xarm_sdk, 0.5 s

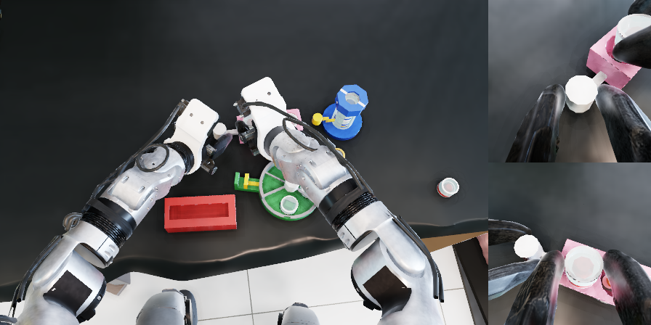R 410 10 60, 61 42 -67, 55 -84 -2, 27. L 396 66 32, 69 -42 -59, -52 -85 0, 22. Camera 91 -8 723, 35 3 -94, 9 -100 0
right.set_servo_cartesian([409.9, 10.2, 59.9, -178.0, -47.9, 31.7])
right.set_gripper_position(334)
left.set_servo_cartesian([395.7, 65.7, 32.3, 179.7, -53.6, -31.1])
left.set_gripper_position(268)

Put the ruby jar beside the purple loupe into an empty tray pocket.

right.set_servo_cartesian([414.1, 14.3, 56.8, -178.4, -48.6, 32.3])
right.set_gripper_position(0)
left.set_servo_cartesian([395.6, 65.8, 32.0, 179.7, -53.5, -31.1])
left.set_gripper_position(0)
